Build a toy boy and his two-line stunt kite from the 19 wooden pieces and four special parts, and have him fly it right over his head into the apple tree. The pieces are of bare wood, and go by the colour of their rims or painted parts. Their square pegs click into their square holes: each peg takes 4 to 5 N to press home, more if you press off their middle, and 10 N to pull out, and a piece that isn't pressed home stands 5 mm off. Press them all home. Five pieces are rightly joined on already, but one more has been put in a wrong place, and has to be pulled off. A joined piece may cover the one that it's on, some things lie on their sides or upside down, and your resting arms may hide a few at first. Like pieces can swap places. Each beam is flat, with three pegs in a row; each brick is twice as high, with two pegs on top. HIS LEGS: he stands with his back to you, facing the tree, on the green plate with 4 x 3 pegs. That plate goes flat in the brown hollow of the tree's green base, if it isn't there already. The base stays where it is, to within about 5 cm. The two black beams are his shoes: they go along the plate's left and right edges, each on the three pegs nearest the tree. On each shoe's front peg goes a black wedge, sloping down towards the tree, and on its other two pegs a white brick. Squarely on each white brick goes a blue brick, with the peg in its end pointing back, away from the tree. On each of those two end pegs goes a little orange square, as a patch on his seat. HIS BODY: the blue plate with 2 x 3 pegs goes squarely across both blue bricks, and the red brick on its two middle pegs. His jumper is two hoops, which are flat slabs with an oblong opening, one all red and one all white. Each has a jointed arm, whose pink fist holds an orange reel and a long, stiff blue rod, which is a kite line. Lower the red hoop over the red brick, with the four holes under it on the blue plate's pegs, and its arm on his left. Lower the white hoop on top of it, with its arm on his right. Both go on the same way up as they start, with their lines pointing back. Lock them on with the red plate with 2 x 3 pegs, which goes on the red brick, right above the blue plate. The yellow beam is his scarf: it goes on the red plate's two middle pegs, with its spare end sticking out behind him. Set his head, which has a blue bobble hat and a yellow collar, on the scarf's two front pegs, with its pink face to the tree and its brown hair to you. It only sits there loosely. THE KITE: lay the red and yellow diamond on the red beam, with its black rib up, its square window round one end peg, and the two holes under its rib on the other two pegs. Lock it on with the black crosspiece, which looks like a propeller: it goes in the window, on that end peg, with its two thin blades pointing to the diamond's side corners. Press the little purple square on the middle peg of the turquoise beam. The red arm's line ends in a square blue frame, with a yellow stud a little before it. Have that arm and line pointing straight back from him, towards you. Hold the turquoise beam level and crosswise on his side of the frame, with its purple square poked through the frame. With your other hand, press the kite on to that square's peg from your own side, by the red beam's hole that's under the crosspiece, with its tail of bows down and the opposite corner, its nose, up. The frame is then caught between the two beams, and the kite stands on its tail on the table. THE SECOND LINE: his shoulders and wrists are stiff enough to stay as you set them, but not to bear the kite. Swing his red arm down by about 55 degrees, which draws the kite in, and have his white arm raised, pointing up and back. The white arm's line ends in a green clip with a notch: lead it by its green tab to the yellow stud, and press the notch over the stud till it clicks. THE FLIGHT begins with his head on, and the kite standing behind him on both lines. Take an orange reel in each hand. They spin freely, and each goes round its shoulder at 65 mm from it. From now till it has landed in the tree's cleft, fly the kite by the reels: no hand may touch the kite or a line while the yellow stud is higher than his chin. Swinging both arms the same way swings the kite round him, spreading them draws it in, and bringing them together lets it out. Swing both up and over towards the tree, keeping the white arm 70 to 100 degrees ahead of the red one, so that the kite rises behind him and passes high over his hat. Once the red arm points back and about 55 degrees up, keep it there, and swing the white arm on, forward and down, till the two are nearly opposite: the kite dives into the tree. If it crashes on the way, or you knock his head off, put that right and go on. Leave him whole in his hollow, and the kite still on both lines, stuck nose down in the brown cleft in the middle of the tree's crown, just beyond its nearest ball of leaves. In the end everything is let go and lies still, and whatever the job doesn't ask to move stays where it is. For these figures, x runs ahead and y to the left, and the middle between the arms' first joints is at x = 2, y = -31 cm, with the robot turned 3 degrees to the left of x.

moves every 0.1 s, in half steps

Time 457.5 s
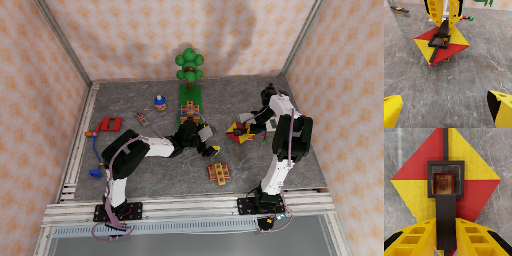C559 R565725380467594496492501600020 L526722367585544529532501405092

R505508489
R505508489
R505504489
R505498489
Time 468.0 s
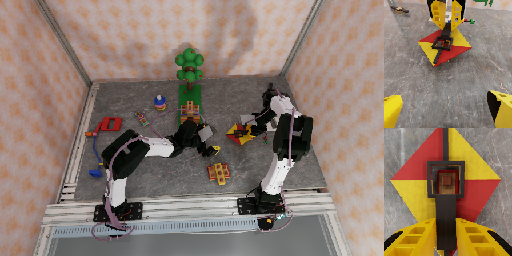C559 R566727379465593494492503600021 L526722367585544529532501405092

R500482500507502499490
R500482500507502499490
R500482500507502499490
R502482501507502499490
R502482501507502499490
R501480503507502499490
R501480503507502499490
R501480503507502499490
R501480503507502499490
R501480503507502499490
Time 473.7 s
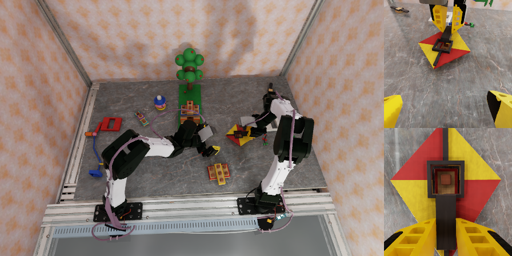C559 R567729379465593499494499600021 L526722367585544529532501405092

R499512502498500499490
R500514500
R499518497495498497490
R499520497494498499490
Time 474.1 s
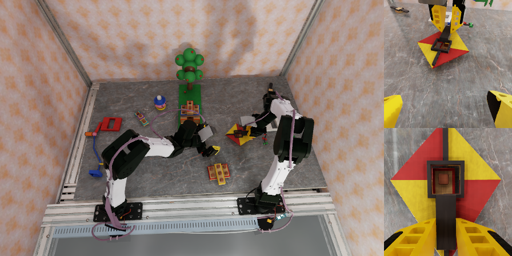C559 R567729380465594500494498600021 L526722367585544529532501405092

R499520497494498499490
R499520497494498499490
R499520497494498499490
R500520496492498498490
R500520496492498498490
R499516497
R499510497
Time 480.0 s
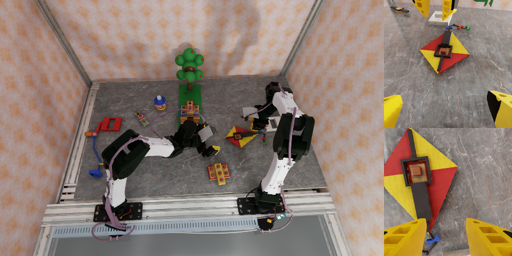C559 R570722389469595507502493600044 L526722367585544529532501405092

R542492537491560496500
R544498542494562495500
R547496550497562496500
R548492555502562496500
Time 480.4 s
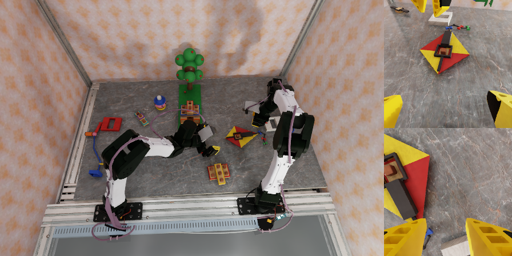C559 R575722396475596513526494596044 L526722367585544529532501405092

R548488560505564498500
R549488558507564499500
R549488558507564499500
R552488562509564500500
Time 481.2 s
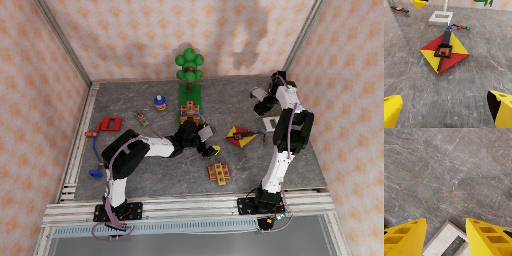C559 R585720412488594531570486570044 L526722367585544529532501405092

R556492563516562508500
R557492564516562508500
R559490565518562509500
R561488566520562510500
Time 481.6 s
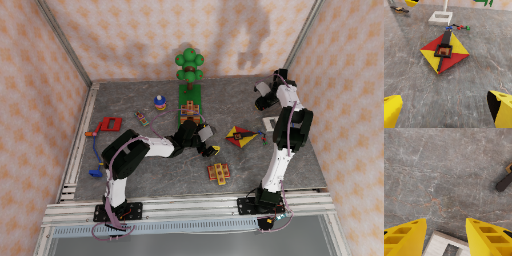C559 R590721420493592538585485550044 L526722367585544529532501405092

R561486566521562511500
R562486564523560512500
R562484564523560512500
R563484563525560512500
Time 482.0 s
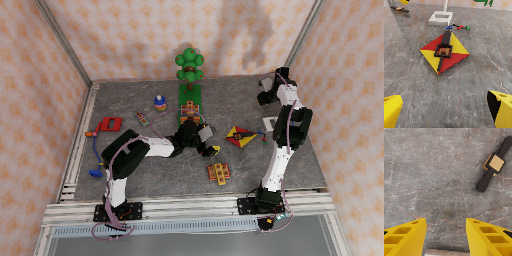C559 R595722428499589546595487527044 L526722367585544529532501405092

R564480563527560513500
R565480562527560513500
R565478562529558514500
R566476560530558515500
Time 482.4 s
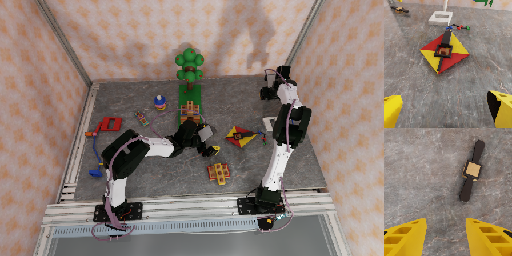C559 R600722435506585553600491502044 L526722367585544529532501405092

R564482554529554514500
R562486551527550513500
R556486541524540510500
R547492532519530507500
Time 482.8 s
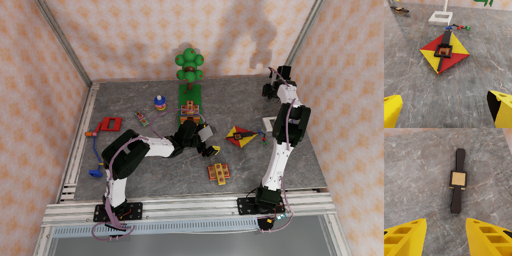C559 R604723440511581557599497485044 L526722367585544529532501405092

R540496527516522504500
R537500525513518502500
R534506521511516501500
R535506520508514502500
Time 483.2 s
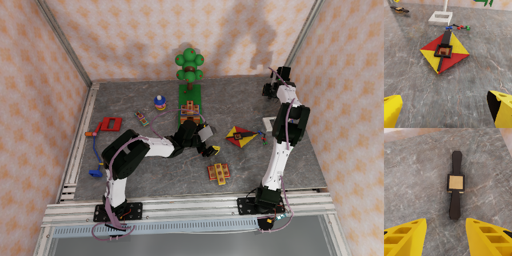C559 R605725442512580559598499480044 L526722367585544529532501405092

R533504519509514500500
R533500519509512500500
R533492519509512500500
R532488516509512500500
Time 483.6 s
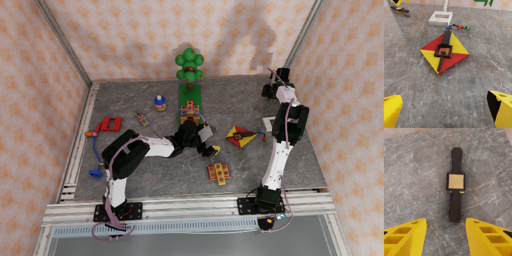C559 R606727442513580558598500479044 L526722367585544529532501405092

R532486516509512500500
R531486513510512498500
R531484513510512498500
R531486513510510498500
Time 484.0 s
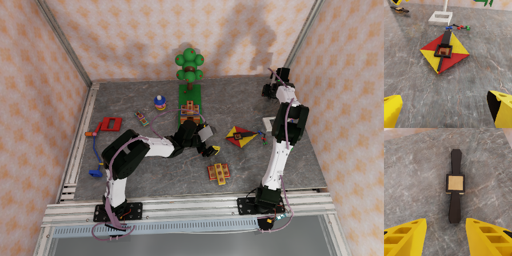C559 R606727443513580559598500479044 L526722367585544529532501405092

R530486512509510500500
R530488511509510500500
R530488511507510499500
R530488511507510499500
R530488511507510499500
R530488511507510499500
R529488510507510499500
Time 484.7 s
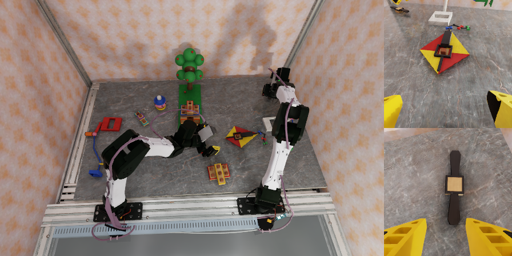C559 R607727443514580559598500478044 L526722367585544529532501405092

R527488509507510499500
R518492509506506501500
R512492508504504500500
R507494508
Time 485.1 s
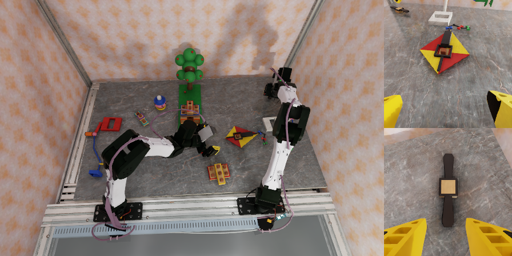C559 R609726443515579560597500476044 L526722367585544529532501405092

R507494508
R508494506
R508494506
R508494506
R508494506
R508494506
R506494505
R504496504
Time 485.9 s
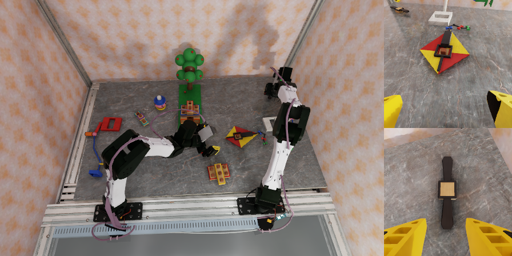C559 R609725444515578560597500475044 L526722367585544529532501405092

R504498502
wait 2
R502512505
R504524511
R504536513503500499500
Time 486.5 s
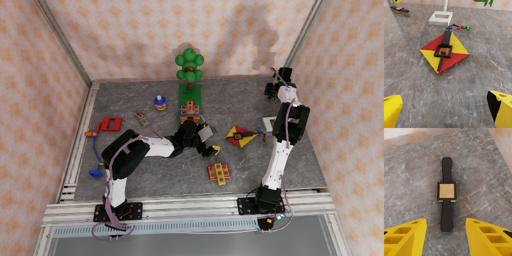C559 R610727445516578561597500475044 L526722367585544529532501405092

R504540513
R504536513
R504532511
R503530508
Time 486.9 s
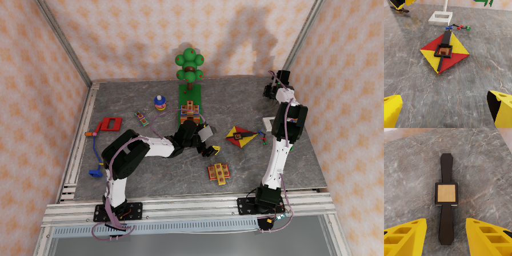C559 R610733447516578561597500475044 L526722367585544529532501405092

R503518504
R504512506
R504510506
R504516506
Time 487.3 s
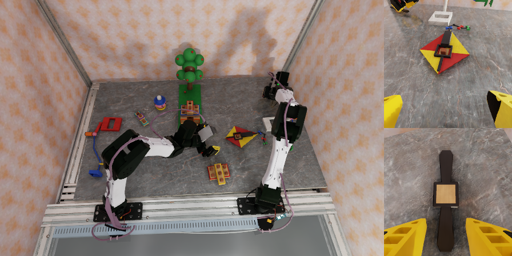C559 R611735448516577561597500475044 L526722367585544529532501405092

R502520505503500499500
R502514505
R500508504
R500508500
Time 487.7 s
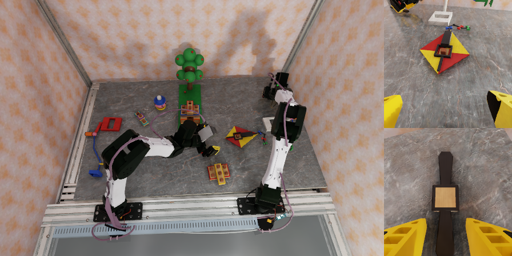C559 R611736449516576563597500475044 L526722367585544529532501405092

R499512497
R500512496
R498512495
R498512495
R498512495
R498512495
R498512495
R498512495
R498512495
R498512495
R498510495
R498510495
R498510495
R499512493
R497514492
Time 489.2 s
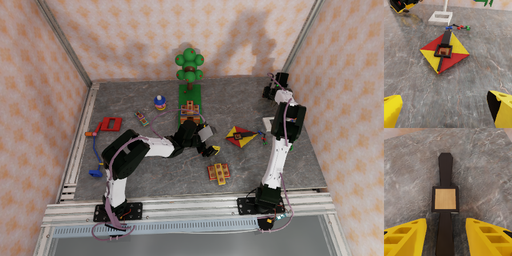C559 R611737449516576563597500475044 L526722367585544529532501405092

R498516490
R498516490
R499510493497500501460
R498506495498500499460
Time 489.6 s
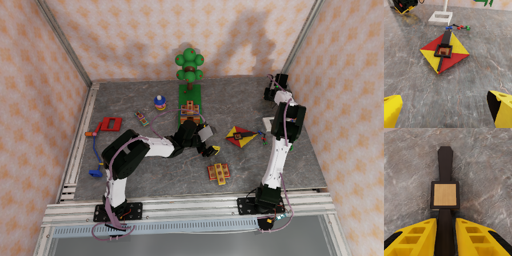C559 R611738449516576563597500475019 L526722367585544529532501405092

R500504496498500499480
R500504496498500499484
R498504495499500502484
R497504496499500502484
R497504496
R497504496
R497504496
R497504496
R498504495
R497504496
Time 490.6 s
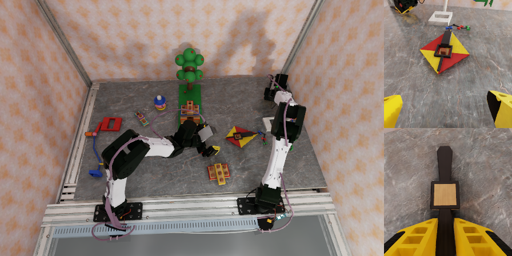C559 R611738449517576563597500474018 L526722367585544529532501405092

R498504495
R498504495
R498504495
R498504495
R498504495
R498504495
R498504495
R496458500503498499490
R493410505508498497490
R467396490508496497490
R441380475508492497490
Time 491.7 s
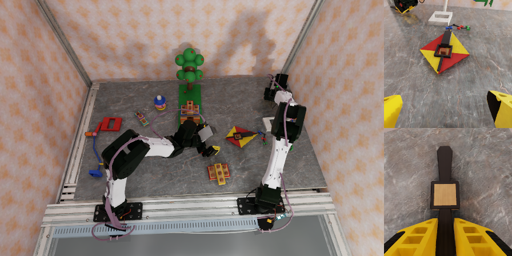C559 R611737447516577562597500474018 L526722367585544529532501405092

R422374463508490497490
R411376463510488498490
R413394468510488498490
R418410459508488497490
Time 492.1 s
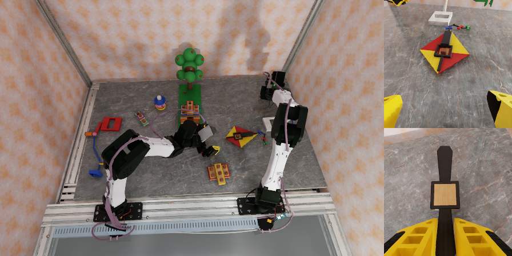C559 R600727441513576563598501479018 L526722367585544529532501405092

R425418454508490497490
R430416456508490497490
R431408459513490497490
R428406455513490496490
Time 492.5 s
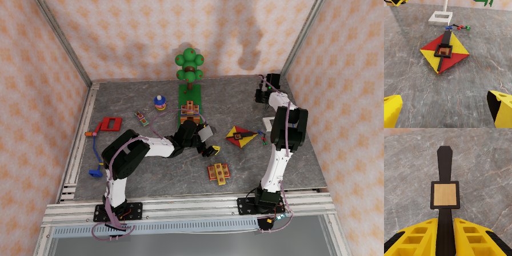C559 R590723432509578562599501484018 L526722367585544529532501405092

R433414451513490497490
R434418449513490497490
R436422446513490497490
R440428446513490497490
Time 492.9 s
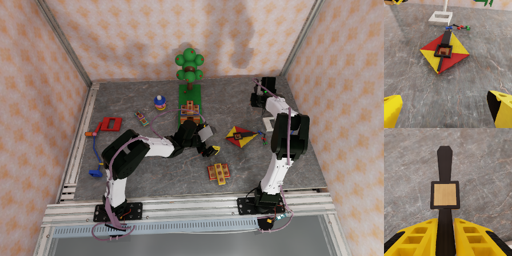C559 R581719422506578562599501489018 L526722367585544529532501405092

R441430444514490498490
R441436439514490498490
R446440442514490498490
R446442442517490497490
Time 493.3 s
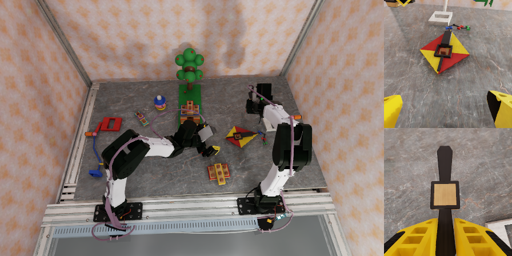C559 R573717411502578562600501495018 L526722367585544529532501405092

R450444439517490497490
R453448441516490499490
R456452440516490499490
R456458436516490499490
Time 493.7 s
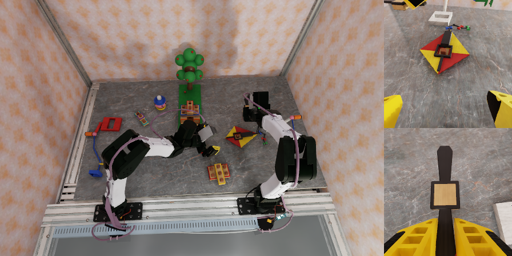C559 R567716401500578563600501499018 L526722367585544529532501405092

R458466437514490498490
R461470436514490498490
R465474436516490499490
R469478437515490501490
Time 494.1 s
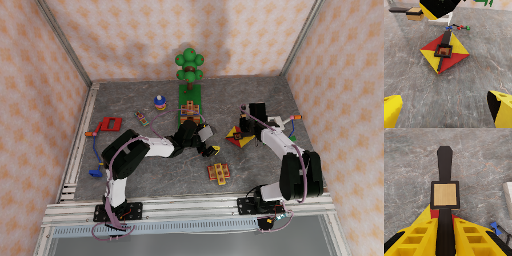C559 R561718386496578563600501506018 L526722367585544529532501405092

R471484437515490501490
R472486439515490501490
R474490445515490501490
R478494458515492501490
